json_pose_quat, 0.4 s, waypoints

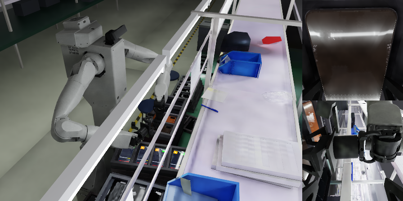R 426 -141 477, 19 98 0, 0 0 100, 89. L 445 -25 349, 3 0 -100, -2 100 0, 78. Camera 921 -1433 1603, -30 77 -56, 93 36 0
{"right": {"position": [0.426, -0.141, 0.477], "rotation": [0.068, 0.067, 0.704, 0.704], "gripper": 0.089}, "left": {"position": [0.445, -0.025, 0.349], "rotation": [0.016, -0.008, 1.000, -0.001], "gripper": 0.078}}

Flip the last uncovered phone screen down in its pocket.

{"right": {"gripper": 0.090}, "left": {"rotation": [0.016, -0.009, 1.000, -0.004], "gripper": 0.066}}
